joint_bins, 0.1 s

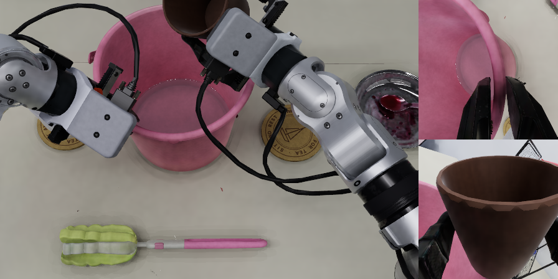R joints -76 -56 58 12 46 3 11, 447 -52 260, 74 66 -11, 58 -55 60, 73. L joints -93 58 -74 15 -25 -5 -69, 342 50 174, 11 -53 -84, -76 49 -42, 14. Camera 82 -59 693, 42 2 -91, 4 -100 0

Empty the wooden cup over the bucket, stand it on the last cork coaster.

134 131 113 126 141 142 128 99 128 128 128 128 128 128 128 0
